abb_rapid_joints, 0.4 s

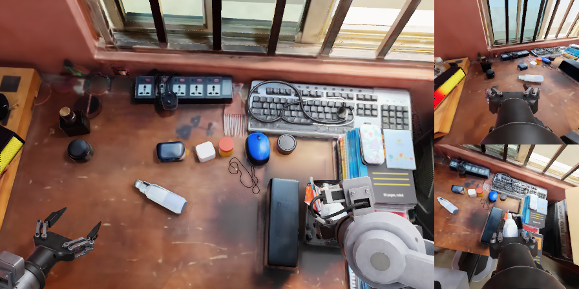R joints -89 -29 63 146 162 -26 62, 304 -222 208, 35 -8 -93, 23 -96 17, 51. L joints 121 -70 -71 -137 -28 30 28, 298 322 113, 78 -24 -58, -28 -96 2, 90. Camera 124 6 989, 39 2 -92, 6 -100 0
T_ROB_R: MoveAbsJ [-89.2,-29.1,62.8,146.3,162.0,-26.4,62.0], vmax, fine, tool0;
T_ROB_R: g_MoveTo 50.5;
T_ROB_L: MoveAbsJ [121.3,-69.7,-70.6,-136.9,-27.8,30.1,27.9], vmax, fine, tool0;
T_ROB_L: g_MoveTo 89.8;

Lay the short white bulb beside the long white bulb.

T_ROB_R: MoveAbsJ [-97.5,-37.2,68.6,141.9,160.1,-25.7,62.9], vmax, fine, tool0;
T_ROB_R: g_MoveTo 38.1;
